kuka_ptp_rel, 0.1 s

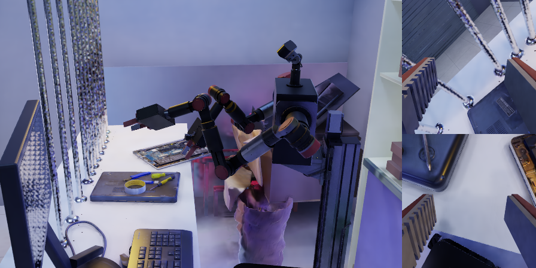R joints 159 -126 -112 -63 -1 101 17, 495 101 87, 52 27 -81, 45 -89 0, 46. L joints -134 -109 107 -113 19 92 30, 679 283 269, 93 -9 -36, -29 -79 -54, 46. Torso joints 661. Base. Head -14 49. Camera 189 1784 803, 13 -93 -34, -99 -14 0

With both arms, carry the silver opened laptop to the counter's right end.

L: GRIP(46.5)
SET_base({forward -4.5, left -0.6, turn_left -0.43})
